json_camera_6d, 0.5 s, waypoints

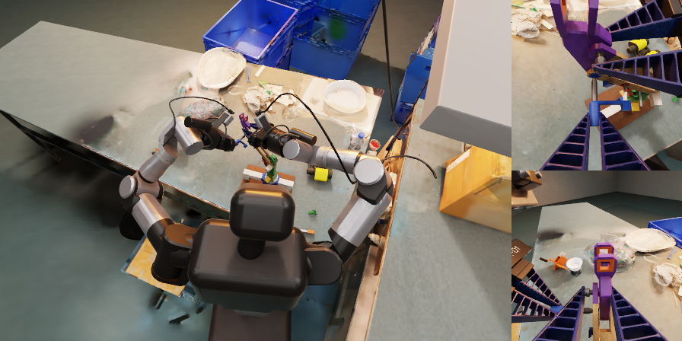R -38 -177 1122, -70 -44 56, 68 -64 36, 33. L -83 -115 1140, 54 -3 84, 73 52 -45, 14. Camera 1221, 1 -49 -87
{"right": {"position": [-0.038, -0.177, 1.122], "rotation": [-0.200, -0.635, -0.747, 0.682, -0.637, 0.359], "gripper": 0.033}, "left": {"position": [-0.083, -0.115, 1.140], "rotation": [0.422, -0.854, -0.305, 0.726, 0.519, -0.450], "gripper": 0.014}}

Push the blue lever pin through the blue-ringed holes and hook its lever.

{"right": {"position": [-0.038, -0.177, 1.122], "rotation": [-0.201, -0.632, -0.749, 0.679, -0.641, 0.359], "gripper": 0.000}, "left": {"position": [-0.077, -0.121, 1.143], "rotation": [0.431, -0.847, -0.310, 0.715, 0.530, -0.455], "gripper": 0.000}}
